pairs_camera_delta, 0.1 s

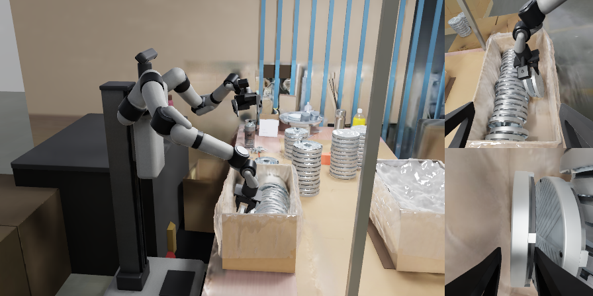R 75 238 1551, -24 82 51, 96 29 0, 31. L 106 -148 1711, -1 71 -71, -98 13 15, 81. Camera 889, 0 -94 -34

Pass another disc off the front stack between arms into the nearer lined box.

R: position x=+11 y=-60 z=-26 rotation rx=+0.2 ry=+0.4 rz=-0.9 grip=+1 | L: position x=+0 y=+0 z=+0 grip=+2
